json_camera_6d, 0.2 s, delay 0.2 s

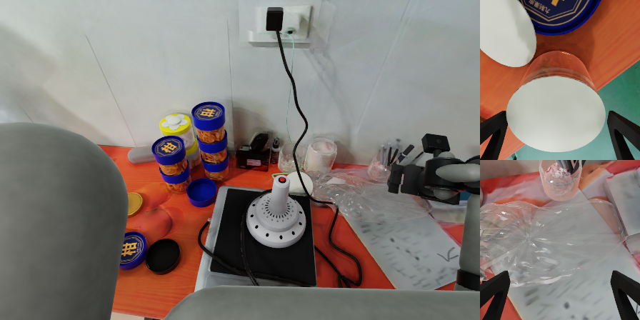R 430 65 600, 19 17 97, 96 19 -22, 89. L -385 248 546, 2 69 72, 61 56 -56, 89. Base. Camera 644, -2 -70 -72
{"right": {"position": [0.430, 0.065, 0.600], "rotation": [0.217, -0.968, 0.127, 0.958, 0.186, -0.219], "gripper": 0.089}, "left": {"position": [-0.385, 0.248, 0.546], "rotation": [0.788, -0.453, 0.416, 0.615, 0.560, -0.556], "gripper": 0.089}, "base": [0.000, 0.000, 0.000]}

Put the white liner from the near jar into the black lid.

{"right": {"position": [0.430, 0.065, 0.600], "rotation": [0.217, -0.968, 0.127, 0.958, 0.186, -0.219], "gripper": 0.089}, "left": {"position": [-0.385, 0.247, 0.546], "rotation": [0.790, -0.455, 0.411, 0.613, 0.561, -0.556], "gripper": 0.078}, "base": [0.000, 0.000, 0.000]}
